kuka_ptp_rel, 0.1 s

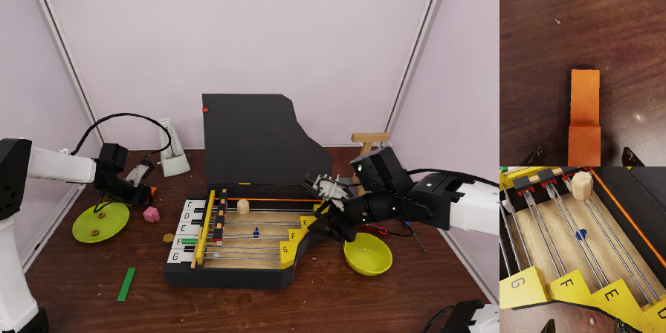R joints 39 67 46 -26 -16 -16, 228 -161 158, 35 62 -70, 87 -49 0, 44. L joints -7 111 66 -15 5 10, 445 337 19, 48 -15 -87, -30 -95 -1, 61. Camera -163 -8 630, 78 -1 -62, -2 -100 -1

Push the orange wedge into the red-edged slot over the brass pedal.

R: GRIP(44.4)
L: PTP_REL {A1 -0.01, A2 -0.10, A3 -0.03, A4 -0.02, A5 -0.01, A6 -0.02}
L: GRIP(60.2)
